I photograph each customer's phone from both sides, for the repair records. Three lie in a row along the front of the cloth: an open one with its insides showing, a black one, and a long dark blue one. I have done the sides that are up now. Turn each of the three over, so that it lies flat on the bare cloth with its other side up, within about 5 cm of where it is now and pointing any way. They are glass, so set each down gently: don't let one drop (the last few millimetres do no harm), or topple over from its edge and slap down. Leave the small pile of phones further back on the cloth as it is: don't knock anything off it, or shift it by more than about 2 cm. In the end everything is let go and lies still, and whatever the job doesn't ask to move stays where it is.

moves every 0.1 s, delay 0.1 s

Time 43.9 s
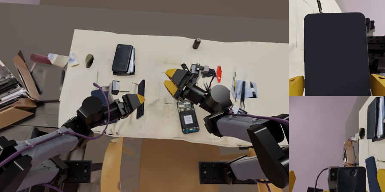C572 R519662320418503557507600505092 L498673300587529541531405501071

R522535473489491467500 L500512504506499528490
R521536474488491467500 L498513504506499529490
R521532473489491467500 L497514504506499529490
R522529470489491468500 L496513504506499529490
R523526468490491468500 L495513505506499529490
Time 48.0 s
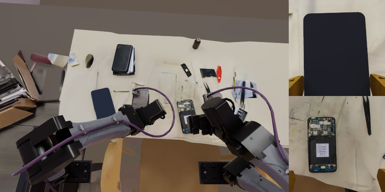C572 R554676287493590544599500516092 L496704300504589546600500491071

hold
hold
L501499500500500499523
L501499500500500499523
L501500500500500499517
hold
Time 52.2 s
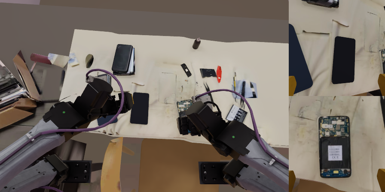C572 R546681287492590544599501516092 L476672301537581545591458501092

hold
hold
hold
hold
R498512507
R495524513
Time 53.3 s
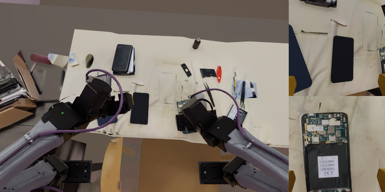C572 R547695292498591541599496513092 L476672301538581545591458500092

R487509515504496505500
R489512512502497504500
R490511510501497504500
R490508508501497504500
R490507507500497504500
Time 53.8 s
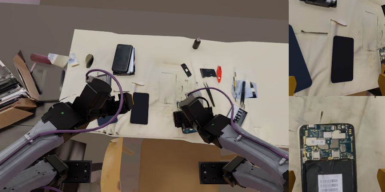C572 R546700297496589545599497514092 L476672301538581545591458500092

R490507506500497504500
R491507504500497504500
R491507503499497504500
R491507503499497504500
R491505503499497504500
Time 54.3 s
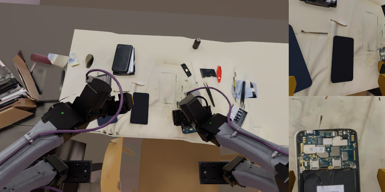C572 R545703299496589545599497513092 L476672301538581545591458500092

R491503501499496504500
R492503499498496503500
R493503498498497503500
R493503498498497503500
R493503498498497503500
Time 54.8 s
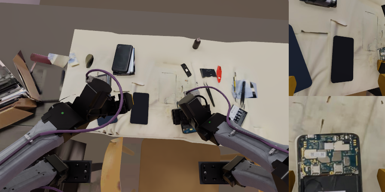C572 R544703299495589546599498514092 L476672301538581545591458500092

R494502498498497502500
R496502497498498502500
R498502497
R499501498
hold
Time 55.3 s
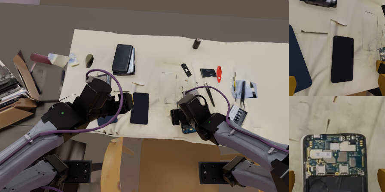C572 R543703299493589545599500516092 L476672301538581545591458500092

hold
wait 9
R500500499499500500464
R500500499499500500464
R500500498499500500480
R500500498499500499486
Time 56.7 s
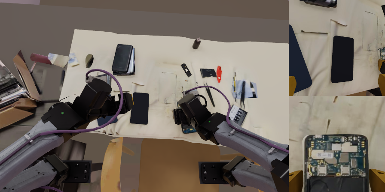C572 R543703299492589545599500516071 L476672301538581545591458500092

R500500498499500499486
R500500498499500499486
R499487499 L502499504500500495500
R498474500 L503499507500500490500
R495465503500501507490 L505499510500499485500
R493459508503502515490 L507498510500499483500
R489457515505504522490 L511493510501500481500
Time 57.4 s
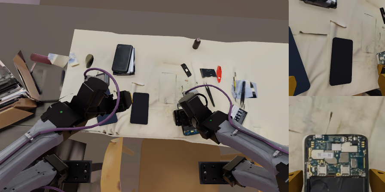C572 R543700297488591539599506516071 L476674303543579544587451503092

R486458518506504525490 L513490510502500479500
R481459519506503526490 L513489510503500479500
R478457521506503528490 L514488509503500479500
R475455524507504529490 L515485510503500478500
R472453528509505530490 L516485510504500478500
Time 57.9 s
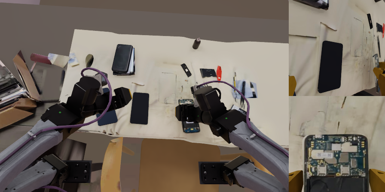C572 R542694298469588537595529510071 L479675305556569545576435504092

R470451531511505531490 L516486510503500478500
R469449534512505532490 L516487509503500479500
R469449535512505532490 L516488509503500479500
R469451534512505532490 L515488508503500479500
R469455533511505532490 L515487508503500479500
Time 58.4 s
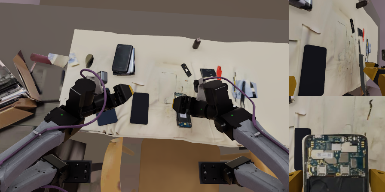C572 R534687303446575538582558502071 L483674308569555547560420505092

R470460531510505531490 L515485508503499478500
R471464528509505531490 L515484507504499478500
R472464527509505531490 L515483507504499478500
R472462528509505532490 L515482506505499478500
R471459528510505532490 L516480505505500477500
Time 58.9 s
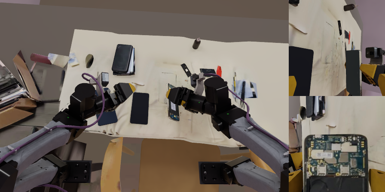C572 R525682309428556542560580496071 L487675310578540549542409507092

R470458527511505533490 L515480504505500477500
R469456526512506533490 L515478503506500477500
R475457520513504526490 L513477500506501482500
R476455517514503525490 L512476499507501483500
R479454517514504524490 L511477499506501484500
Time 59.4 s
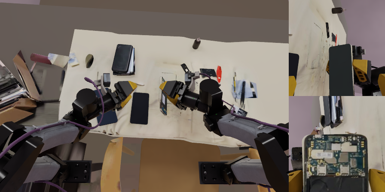C572 R517681315419535546534593489071 L491675312582523552523403507092

R478459514513503523490 L510484498505501485500
R484463510512503518490 L507487497504501489500
R487462510512504517490 L506485497505500490500
R489463510512505516490 L505484498505500490500
R489467510511505516490 L505488498504500490500
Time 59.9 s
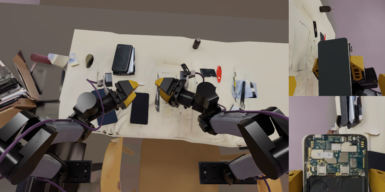C572 R511678317414520547518598490071 L494672312585511552510401505092

R489469510511506516490 L504491498503499491500
R490468511511507516490 L504490498503499491500
R491466511511507515490 L504489498503499492500
R495464510512506513490 L502490500503498494500
R498464510512506511490 L500491500503498495500
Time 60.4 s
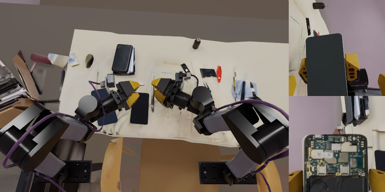C572 R507678317413513548508599489071 L495672311586505551503400504092

R499466510512506509490 L500492500503498497500
R499469510510506508490 L500494500503498498500
R499472509510505507490 L499495500502498498500
R499474508509504506490 L499496500
R499477507508503505490 L499498501
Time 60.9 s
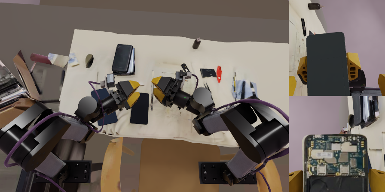C572 R507675318414507551503600492071 L496670312585501552500400502092

R499481506507502504490
R499485504506501503490
R499490502504500502490
R499495500
hold
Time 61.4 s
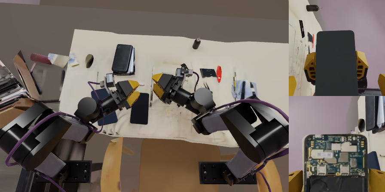C572 R507670320415500553499600498071 L495670312585500553499400501092

hold
hold
R494500495500498500490 L505500494500503500500
R490500491500497500490 L509500490500504500500
R490500492500497500490 L509500489500504500500
R492500493500497500490 L508500490500504500500
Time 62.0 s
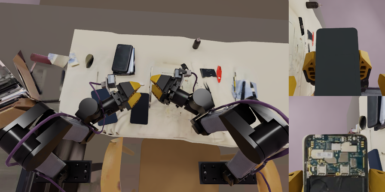C572 R505670318414500551499600499071 L497670310586500551499400501092

R494500495 L506500492500503500500
R494500494500498500490 L505500492500503500500
R493500494 L505500492500504500500
R496500496500498500490 L504499494
R496500497 L504499494500503500500
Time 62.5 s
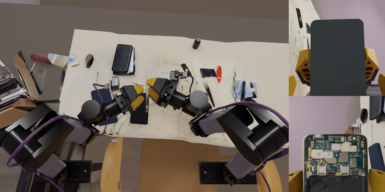C572 R502670315412500548499600498071 L500670307588500548499400501092

R496500496500498500490 L506499492500504500500
R495500495 L505499492500504500500
R497500497 L503499494500503500500
L502499497
L501499497
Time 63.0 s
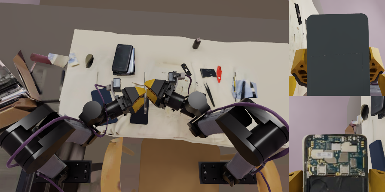C572 R500670314411500546499600499071 L501670306589500546499400501092

L501499497
L501499497
L501499498
L501499498
L501499498
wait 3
L500499500500500500463
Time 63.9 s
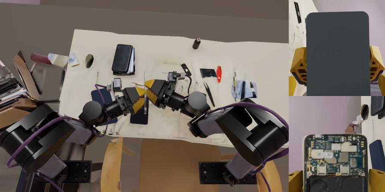C572 R500670314411500546499600499071 L501670305589500545499400501092

L500499500500500500463
L500499500500500500481
L500500500500500500486
L500500500500500500486
L500500500500500500486
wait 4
R500500499500500500523
